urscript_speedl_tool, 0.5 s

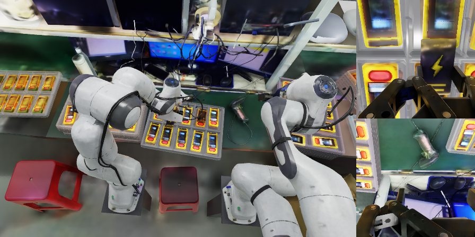R 429 759 498, 3 89 45, -100 0 6, 88. L -24 1086 568, -2 100 -4, -99 -1 16, 47. Camera 1152, 2 88 47, 100 -2 0

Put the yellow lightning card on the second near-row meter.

speedl(in_tool([0.000, 0.000, 0.000, 0.00, 0.00, 0.00]), a=5) # right
rq_move(0) # right
speedl(in_tool([0.118, 0.008, 0.001, 0.00, 0.00, 0.04]), a=5) # left
rq_move(149) # left
